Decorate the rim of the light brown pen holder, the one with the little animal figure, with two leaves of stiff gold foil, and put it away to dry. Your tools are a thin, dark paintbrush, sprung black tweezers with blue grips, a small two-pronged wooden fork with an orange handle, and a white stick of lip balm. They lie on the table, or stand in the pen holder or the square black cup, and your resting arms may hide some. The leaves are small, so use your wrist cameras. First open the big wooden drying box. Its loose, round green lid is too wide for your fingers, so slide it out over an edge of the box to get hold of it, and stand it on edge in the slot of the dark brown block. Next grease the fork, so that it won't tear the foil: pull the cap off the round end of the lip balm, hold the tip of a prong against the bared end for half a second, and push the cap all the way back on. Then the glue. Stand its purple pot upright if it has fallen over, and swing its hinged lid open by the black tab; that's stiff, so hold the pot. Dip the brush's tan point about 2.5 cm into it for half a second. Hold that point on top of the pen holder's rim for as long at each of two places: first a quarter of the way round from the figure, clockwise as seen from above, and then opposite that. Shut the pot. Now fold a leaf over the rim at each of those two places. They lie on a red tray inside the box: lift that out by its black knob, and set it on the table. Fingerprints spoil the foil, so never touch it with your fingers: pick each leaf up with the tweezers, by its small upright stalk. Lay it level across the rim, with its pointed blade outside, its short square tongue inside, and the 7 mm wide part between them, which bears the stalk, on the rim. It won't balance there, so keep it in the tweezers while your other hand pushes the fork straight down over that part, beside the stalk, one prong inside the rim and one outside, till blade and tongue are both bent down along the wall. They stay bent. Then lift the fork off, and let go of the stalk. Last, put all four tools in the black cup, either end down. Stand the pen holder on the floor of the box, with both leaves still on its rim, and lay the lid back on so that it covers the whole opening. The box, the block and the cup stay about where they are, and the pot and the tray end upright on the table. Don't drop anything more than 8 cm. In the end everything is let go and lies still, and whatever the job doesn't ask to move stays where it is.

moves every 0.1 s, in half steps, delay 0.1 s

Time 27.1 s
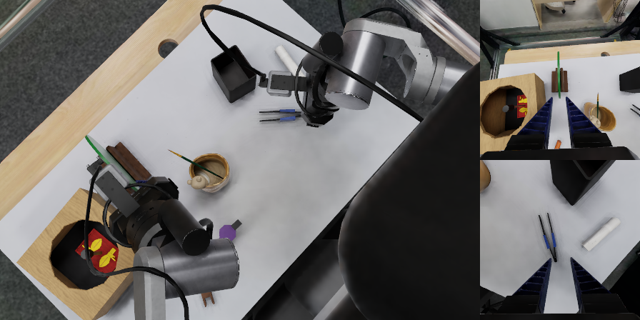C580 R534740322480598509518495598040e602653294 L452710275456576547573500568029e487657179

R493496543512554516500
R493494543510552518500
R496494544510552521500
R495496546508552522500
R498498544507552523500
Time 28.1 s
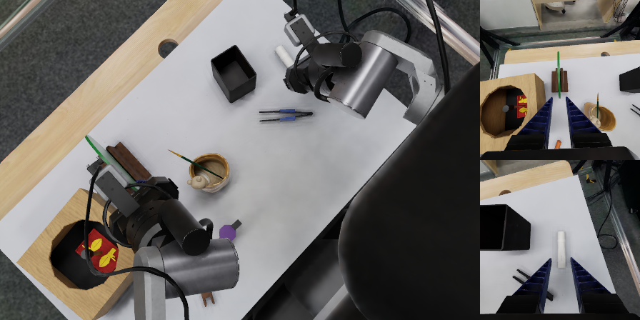C580 R530738341471586541582500558040e600656279 L452710275456576547573500568029e487657179

R503502497
hold
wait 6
R500516497500504500500
R500532497500508500500
R502540496499506498500e493500517
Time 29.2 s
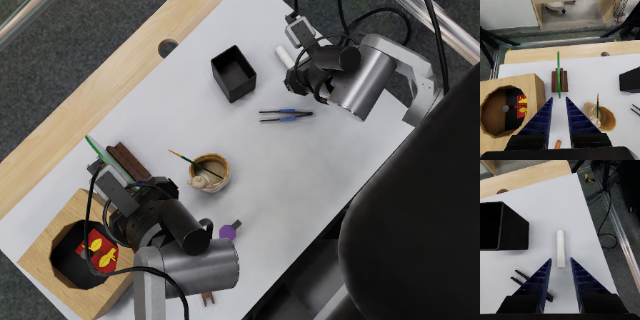C580 R530740341472586542583500556040e600657278 L452710275456576547573500568029e487657179

R500536500e498498528
R500528503
R500520503
R500508503
Re504498510
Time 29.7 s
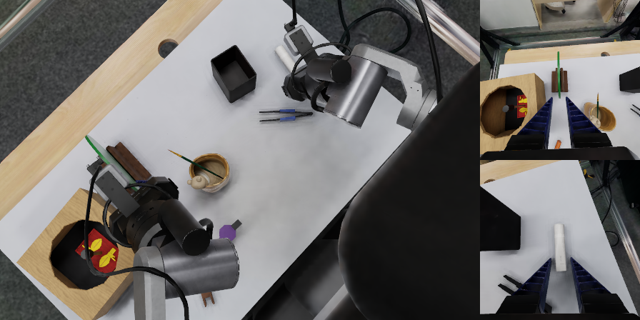C580 R531747340473587542584500554040e598657281 L452710275456576547573500568029e487657179

R497500500498500501460e504498510
R497500503500500500460
R498498504500500500475
R498498504500500500482
R501498504500500500482
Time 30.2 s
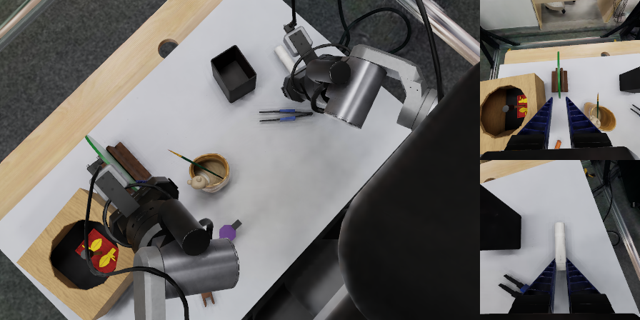C580 R530748340473587542584500555020e598657282 L452710275456576547573500568029e487657179

R501498504500500500482
R501498504
R500500503
R500484503
R500468503
R501462504
R502464506
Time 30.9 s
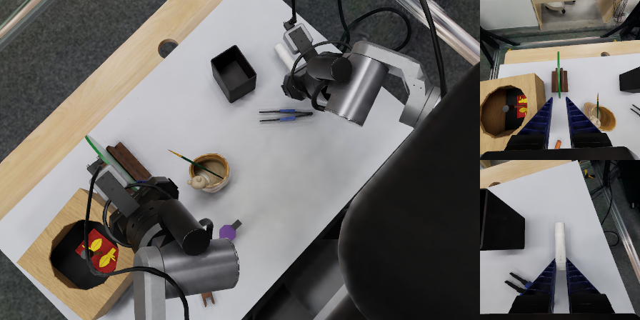C580 R530744340473587541584500555020e600656282 L452710275456576547573500568029e487657179

R502478506e514494517
R502492506e510494515
hold
hold
hold
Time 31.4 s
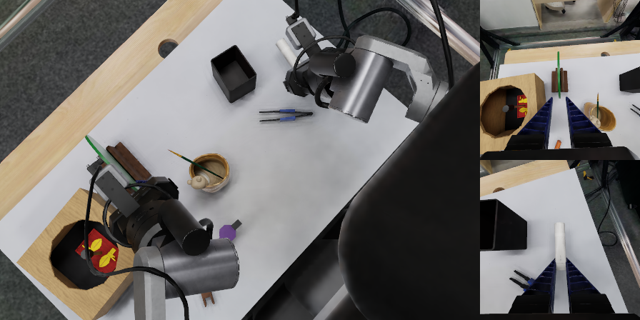C580 R531740340473587542584500554020e603655285 L452710275456576547573500568029e487657180

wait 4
R500462500498478494490 L521500506503488479517
R499426498492454488490 L543500510506474458517
R490408498494446490490 L546492519506468455509
R488410486495444491490 L546494516503468455500
R479432457495444494490 L547494517502468456500e497504542
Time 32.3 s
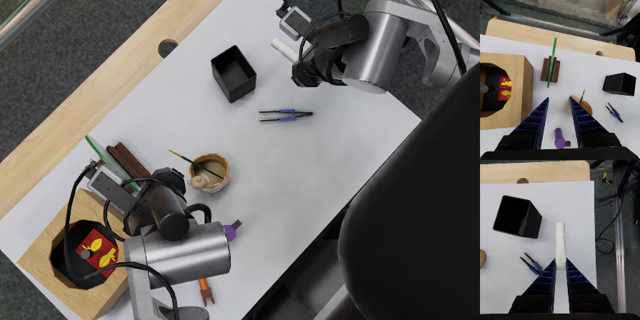C580 R530726339469591527562498578020e608649297 L461710277471586542556479580045e490658186

R470454438495444497490 L546496513499466456500e488500537
R466478421494442500490 L544496514497466457500
R466490421497442503490 L546498516494466457500
R465498414495444504490 L547498515492464457500e494498542
R465498417497444505490 L547496515490464458500e485494537
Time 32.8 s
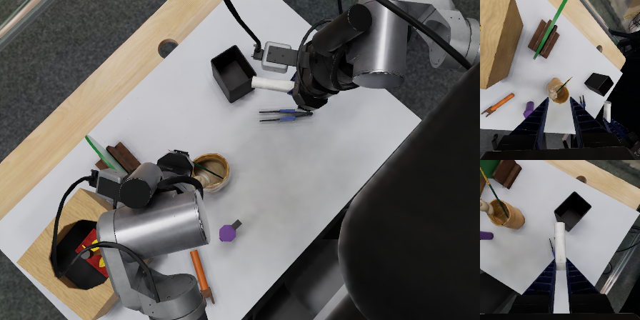C580 R523718323462592506518501598020e610644307 L474710280494593535521466592045e492659196

R465498417498444510490 L545498512487466461500
R465498417498446513490 L550498515486464459500
R466498415499446514490 L550498515483464459500
R466498418499446517490 L549498513481464460500e486490533
R482500452498470510490 L549496513480466462500e477488528
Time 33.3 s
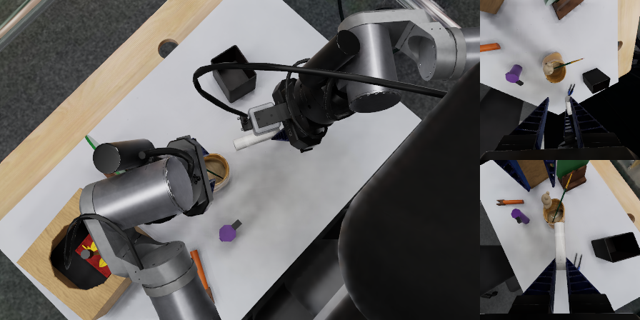C580 R513717298456588481461501592020e606643311 L489709284523594525472481594045e493658208

R496502490e499504496 L521500506487484482500e481492514
L529498509486482478500
R498502504 L518500505488484484500
R500502506 L508500503496496495500
R500500506
